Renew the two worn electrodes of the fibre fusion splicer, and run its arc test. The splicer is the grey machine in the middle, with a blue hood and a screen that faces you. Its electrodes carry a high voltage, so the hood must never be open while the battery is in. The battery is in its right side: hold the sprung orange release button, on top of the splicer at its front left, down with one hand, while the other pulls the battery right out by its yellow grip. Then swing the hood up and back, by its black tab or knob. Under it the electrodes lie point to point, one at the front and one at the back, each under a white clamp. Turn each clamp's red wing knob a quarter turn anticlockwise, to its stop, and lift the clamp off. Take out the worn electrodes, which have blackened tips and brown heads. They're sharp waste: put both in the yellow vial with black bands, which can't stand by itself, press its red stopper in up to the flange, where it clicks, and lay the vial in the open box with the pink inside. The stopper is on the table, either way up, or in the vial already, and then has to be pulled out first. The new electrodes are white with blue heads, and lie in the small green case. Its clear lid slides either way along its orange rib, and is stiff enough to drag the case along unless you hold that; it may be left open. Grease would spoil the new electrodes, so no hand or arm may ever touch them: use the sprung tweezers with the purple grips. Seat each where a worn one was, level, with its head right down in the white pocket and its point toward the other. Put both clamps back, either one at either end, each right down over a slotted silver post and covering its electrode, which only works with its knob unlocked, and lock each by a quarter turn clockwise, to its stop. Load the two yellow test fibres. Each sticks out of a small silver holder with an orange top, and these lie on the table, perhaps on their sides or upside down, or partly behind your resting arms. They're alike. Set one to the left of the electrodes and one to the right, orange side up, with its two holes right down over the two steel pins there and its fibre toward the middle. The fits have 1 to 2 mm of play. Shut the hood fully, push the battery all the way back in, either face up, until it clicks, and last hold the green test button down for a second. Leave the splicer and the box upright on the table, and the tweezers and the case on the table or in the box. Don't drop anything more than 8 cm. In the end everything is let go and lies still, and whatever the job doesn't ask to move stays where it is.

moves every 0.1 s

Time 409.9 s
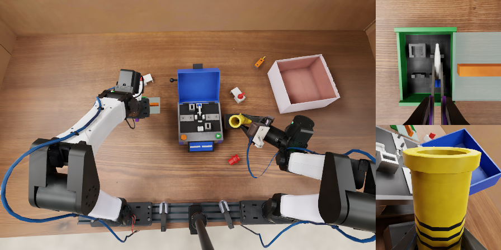C572 R544672313422524558536441573034 L455685324499596529600501501015

L501468511506500499500
L501458511507500499500
L501450511507500499500
L501455513508500499500
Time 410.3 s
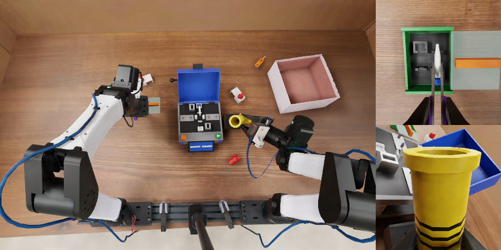C572 R544672313422524558536441573034 L455678324499596528600501501015

L501466513508500499500
L501477509506500499500
L501480507505500500500
L501480508505499500500
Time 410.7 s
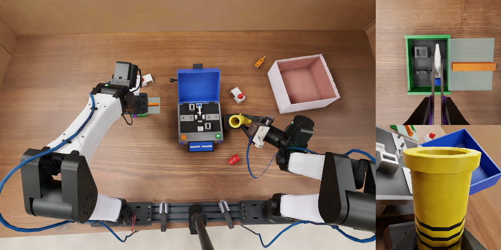C572 R544672313422524558536441573034 L455676325500596530600500501015

L500480508505499500500
L500482508505499500500
L500488505504499500500
L500495502
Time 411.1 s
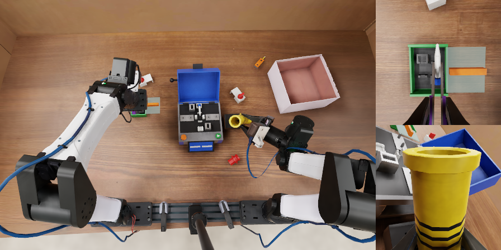C572 R544672313422524558536441573034 L455671327500594534600499501015

hold
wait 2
L509486496
L519471491
L535469488501500499500
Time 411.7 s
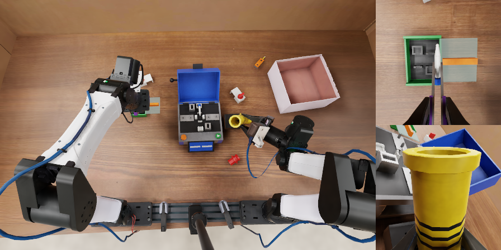C572 R544672313422524558536441573034 L459667324501595531600500500015

L544475487502499499500
L548488482500497499500
L548495479499495500500
L547495479499494500500
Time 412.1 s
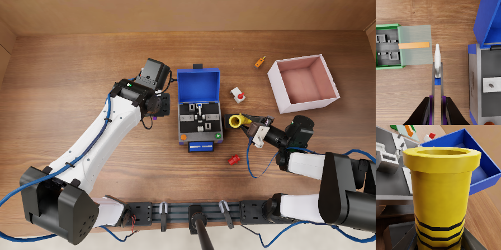C572 R544672313422524558536441573034 L477661317503595531600498497015

L546494481500494500500
L546496482500494500500
L546500481499494501500
L547504481497494502500
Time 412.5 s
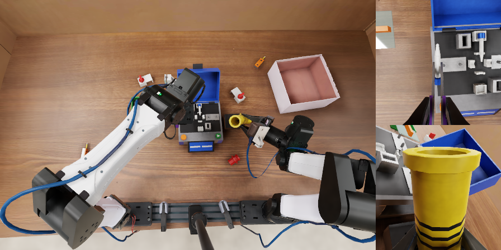C572 R544672313422524558536441573034 L494657309504595531600496497015

L547506481497494502500
L542513484498494502500
L537520486498494502500
L522529492498494503500
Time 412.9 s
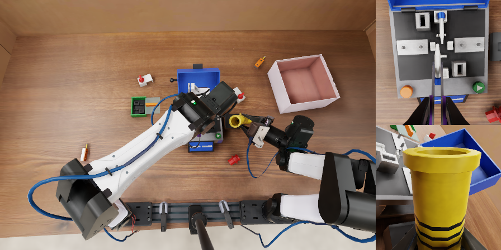C572 R544672313422524558536441573034 L509658303505596529600496498015

L512535496499495503500
L503528500500496503500
L495526497498497506500
L493523497497498507500
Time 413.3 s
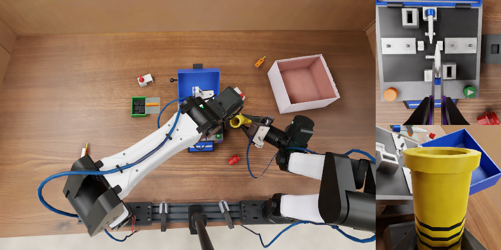C572 R544672313422524558536441573034 L512661303506595530600493502015

L494521497498499506500
L494520497498500506500
L494519497498500506500
L496516497498500505500
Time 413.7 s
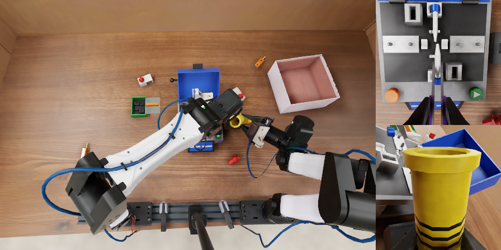C572 R544672313422524558536441573034 L511664302502596529600497502015

L497510498499500503500
L499504499
hold
hold
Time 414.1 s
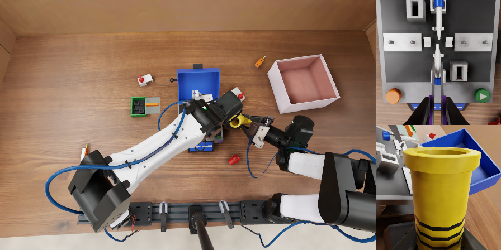C572 R544672313422524558536441573034 L511666302500596529600499502015

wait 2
L500504500
L500508500
L500508499
L500507499
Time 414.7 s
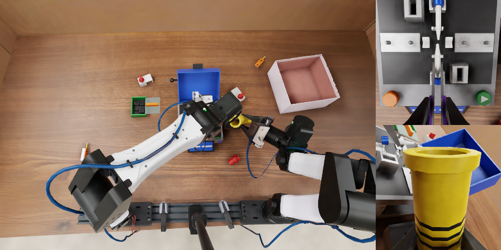C572 R544672313422524558536441573034 L511668302501596529600498502015

L500504499
L500502500
L500501500
hold
L500504500
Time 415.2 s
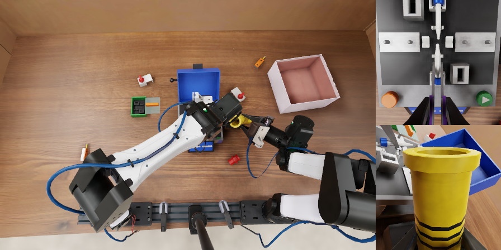C572 R544672313422524558536441573034 L511669302501596529600498502015

L500507500
L499508499
L499507499
L499505499
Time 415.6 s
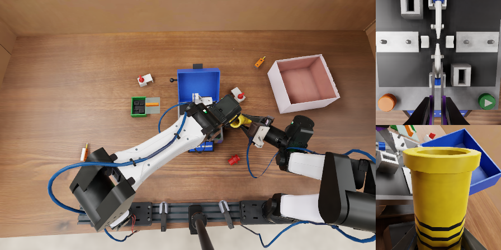C572 R544672313422524558536441573034 L511671302501596529600499502015

L500503499
L499502499
hold
hold
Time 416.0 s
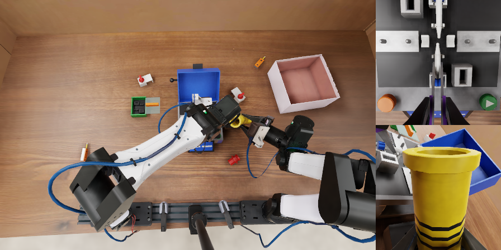C572 R544672313422524558536441573034 L511671302501596529600499502015

hold
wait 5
L501500500500500500504
hold
hold
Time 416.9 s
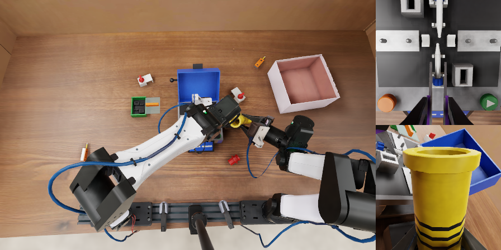C572 R544672313422524558536441573034 L511671302500596529600499502019

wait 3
L503494502501500498500
L505488504502500497500
L506483505503500496500
L507478506504500495500
L507474506504500495500
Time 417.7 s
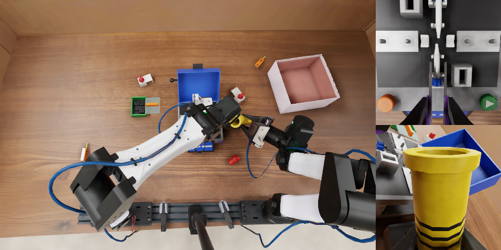C572 R544672313422524558536441573034 L511671302501596529600499502019

L506472505504500495500
L504465504503500495500
L504460503503500496500
L505462504504500495500
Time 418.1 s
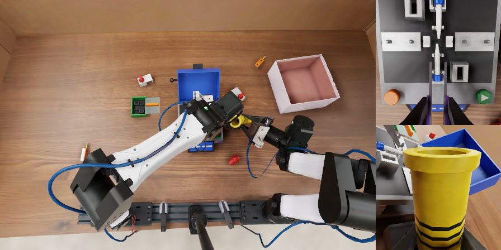C572 R544672313422524558536441573034 L511666302500596528600499502019

L506470505505500494500
L503477503504500495500
L503479502503500495500
L503480502503500495500
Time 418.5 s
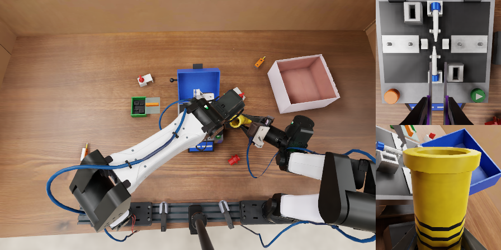C572 R544672313422524558536441573034 L512665303501596529600498502019

L503480502503500496500
L503482502503500496500
L502488502502500497500
L500496500
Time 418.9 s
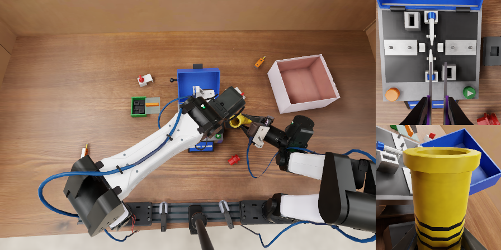C572 R544672313422524558536441573034 L512660303505595532600494502019

hold
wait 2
L479495501504493501500
L458488503509486502500
L434500504515477505500
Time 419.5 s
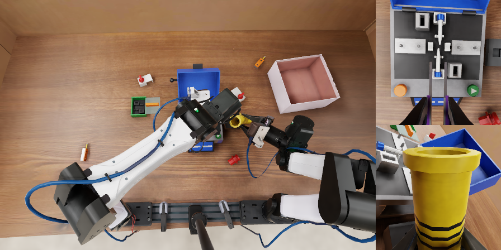C572 R544672313422524558536441573034 L507657302504593537599492507019

L421516509519469508500
L412533511519464512500
L410539512519462515500
L409536515519460518500
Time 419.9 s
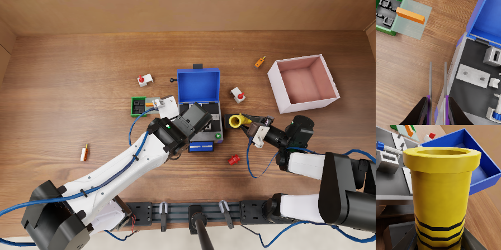C572 R544672313422524558536441573034 L484665305483584552592495539019

L409533516520460519500
L409531514519461521500
L407534507515462524500
L411536496511465524500
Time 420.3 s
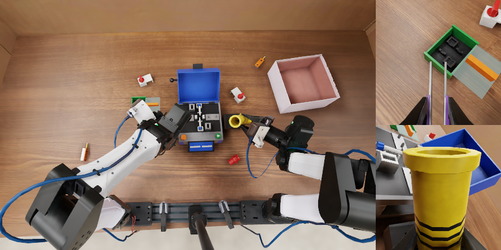C572 R544672313422524558536441573034 L460675311450569553570497571019

L417534488510469523500
L436535485507476519500
L452537484505482517500
L470533487502489513500
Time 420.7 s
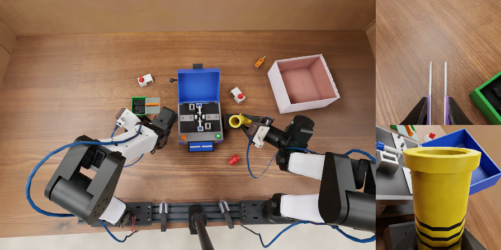C572 R544672313422524558536441573034 L444686311430556543552498586019

L478528487500494510500
L484519489499496507500
L485516488497497507500
L485514488497497506500
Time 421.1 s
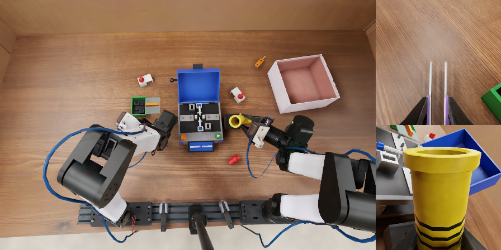C572 R544672313422524558536441573034 L443691311427554543549498587019

L486513489497498506500
L486510488497498506500
L485509487496498507500
L486508487496498507500
